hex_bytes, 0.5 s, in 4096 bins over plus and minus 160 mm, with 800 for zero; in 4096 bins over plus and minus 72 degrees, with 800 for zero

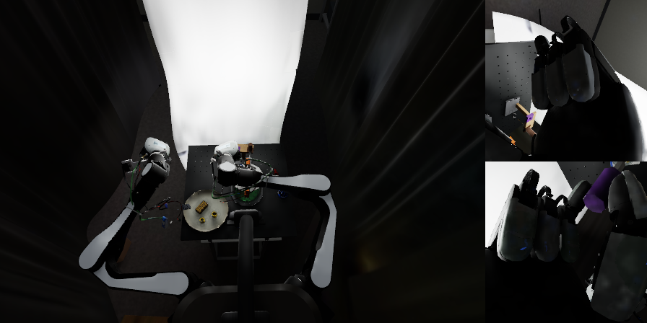R -43 949 575, -28 96 1, -1 1 -100, 22, tips 41 94 67, 43 50 76, 23 76 1, 39 72 -12, 53 71 -25. L -350 942 582, 0 100 0, -5 0 100, 94, tips 28 -133 77, 31 -13 89, 15 -76 10, 31 -76 -4, 44 -76 -15. Camera 1157, 1 84 54, 100 -1 0

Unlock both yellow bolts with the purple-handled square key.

81E80280381780174AFFF800800800800800800800800800800800800800800800800800800800800800000800800800800800800800800800800800800800800800
